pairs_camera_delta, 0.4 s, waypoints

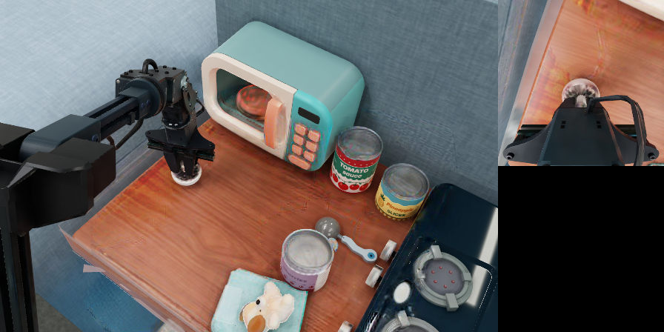R -97 -2 709, 0 62 78, 97 20 -16, 12. Camera 600, 0 -61 -79

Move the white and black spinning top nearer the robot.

position x=-1 y=-15 z=-22 rotation rx=+1.6 ry=+1.2 rz=+0.4 grip=-12
